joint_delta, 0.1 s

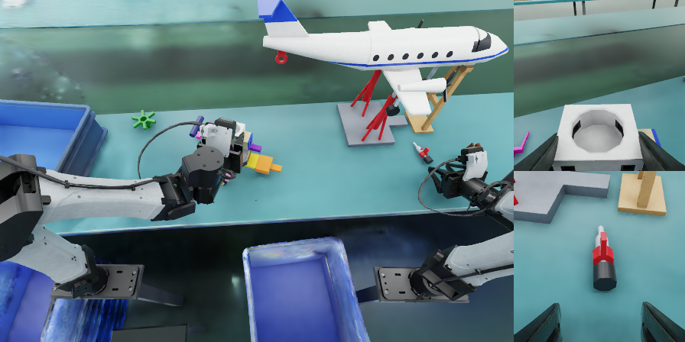R joints -45 91 24 21 -48 -39, 305 -527 43, 85 20 -48, 24 -97 2, 53. L joints -61 97 48 34 -45 -10, 319 67 184, 95 -26 -18, -27 -96 0, 48. Camera -85 -3 714, 49 1 -87, 1 -100 -1

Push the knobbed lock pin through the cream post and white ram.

R494528525492478489501 L500500500500500500498
